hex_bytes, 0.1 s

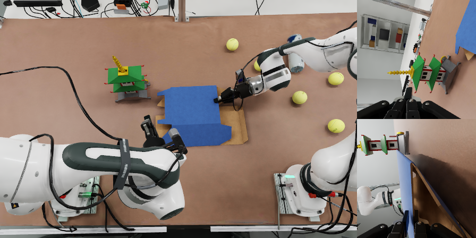R 178 970 460, -92 26 -28, 27 96 0, 13. L -124 724 274, -28 33 90, 25 93 -26, 0. Camera 1039, -1 94 35, 100 1 0

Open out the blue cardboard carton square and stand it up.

800800800800800800DA9800800800800800800FFF
